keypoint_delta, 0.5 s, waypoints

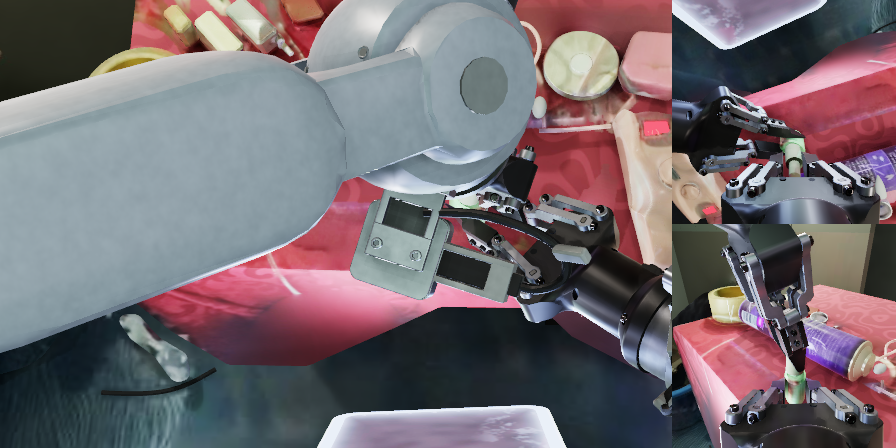R 33 689 290, -65 40 65, 71 0 71, 22. L 35 651 285, 11 96 25, -93 1 36, 21. Camera 704, -9 93 37, 100 10 0

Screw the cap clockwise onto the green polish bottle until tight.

R501500500516500516485500486 L488502509544499484497500487
